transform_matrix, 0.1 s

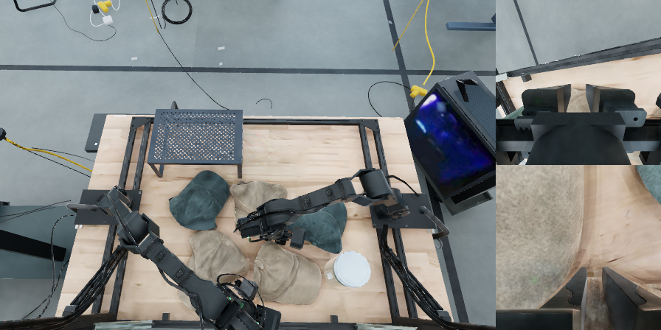R -106 -69 31, -9 -5 -99, -27 -96 8, 11. L -333 -15 91, -10 -48 -87, 25 84 -49, 20. Camera -294 14 1016, 42 1 -91, 2 -100 0
right matrix: 0.960 -0.265 -0.089 -0.106 -0.271 -0.961 -0.054 -0.069 -0.071 0.076 -0.995 0.031; gripper: 0.011
left matrix: -0.964 0.248 -0.101 -0.333 0.265 0.836 -0.480 -0.015 -0.035 -0.489 -0.871 0.091; gripper: 0.020

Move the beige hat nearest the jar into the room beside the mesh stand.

right matrix: 0.960 -0.263 -0.096 -0.113 -0.269 -0.961 -0.062 -0.064 -0.076 0.086 -0.993 0.031
left matrix: -0.964 0.248 -0.100 -0.333 0.265 0.836 -0.480 -0.015 -0.035 -0.489 -0.871 0.091; gripper: 0.019
